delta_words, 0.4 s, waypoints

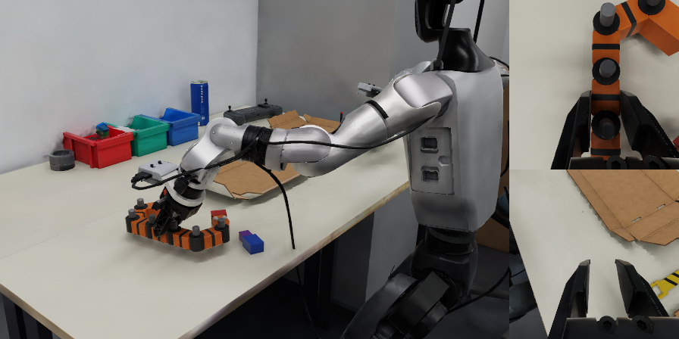R 264 378 1265, -68 68 -30, -38 2 92, 29. L -161 435 854, -46 84 30, 53 -2 85, 28. Camera 478, 0 35 94, 100 0 0

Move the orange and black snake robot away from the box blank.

R open 1 L left 8 down 15 near 2 tipleft 1 close 28
